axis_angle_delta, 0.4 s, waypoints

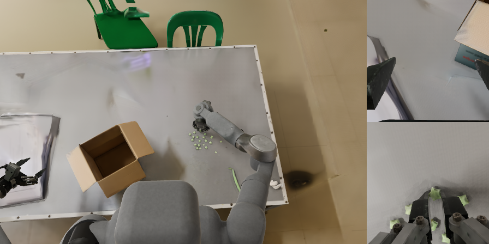R 565 -153 11, 8 -2 -100, -24 -97 0, 15. L 305 582 274, 71 -38 -59, -49 -87 -3, 88. Camera -1 -36 1453, 39 -1 -92, 0 -100 1

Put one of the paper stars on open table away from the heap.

right position: -0.1 0.1 1.3; rotation: 0.98 0.05 -0.17 0.1; gripper: 1.3
